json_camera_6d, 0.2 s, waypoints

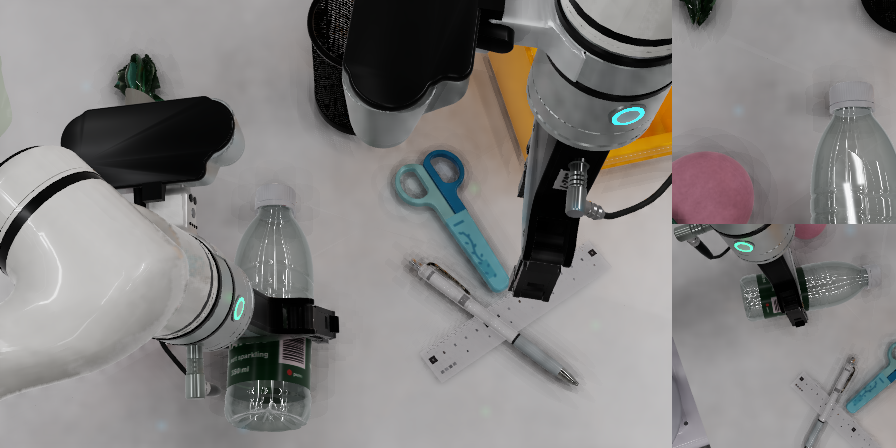R 108 3 595, 0 42 91, 16 -90 41, 53. L -46 76 766, 20 22 96, 98 -8 -19, 59. Camera 761, 0 -42 -91
{"right": {"position": [0.108, 0.003, 0.595], "rotation": [-0.987, -0.145, 0.062, 0.158, -0.898, 0.412], "gripper": 0.053}, "left": {"position": [-0.046, 0.076, 0.766], "rotation": [-0.041, -0.973, 0.228, 0.979, -0.084, -0.185], "gripper": 0.059}}

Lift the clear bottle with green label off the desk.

{"right": {"position": [0.108, 0.003, 0.595], "rotation": [-0.987, -0.146, 0.061, 0.158, -0.897, 0.412], "gripper": 0.053}, "left": {"position": [-0.045, 0.078, 0.768], "rotation": [-0.042, -0.974, 0.224, 0.978, -0.086, -0.190], "gripper": 0.032}}
